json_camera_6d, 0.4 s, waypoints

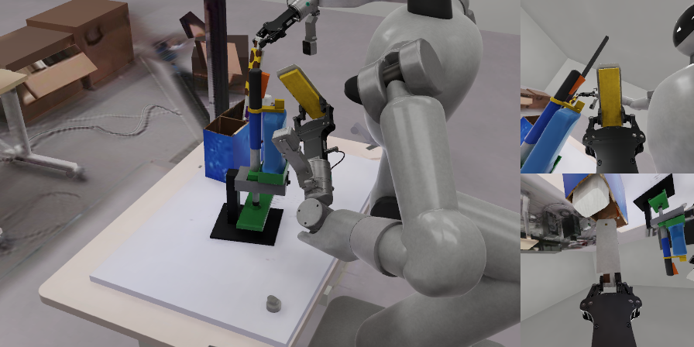R 2 -376 1650, -73 65 -20, 54 38 -75, 26. L 114 -141 1258, -2 -90 43, 82 -26 -51, 44. Camera 935, 0 -84 -54
{"right": {"position": [0.002, -0.376, 1.650], "rotation": [0.417, 0.656, 0.629, 0.539, 0.379, -0.752], "gripper": 0.026}, "left": {"position": [0.114, -0.141, 1.258], "rotation": [-0.577, -0.339, -0.743, 0.816, -0.264, -0.514], "gripper": 0.044}}

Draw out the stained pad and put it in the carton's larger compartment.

{"right": {"position": [-0.001, -0.351, 1.661], "rotation": [0.409, 0.650, 0.640, 0.551, 0.383, -0.741], "gripper": 0.001}, "left": {"position": [0.114, -0.141, 1.258], "rotation": [-0.577, -0.340, -0.743, 0.817, -0.263, -0.514], "gripper": 0.000}}
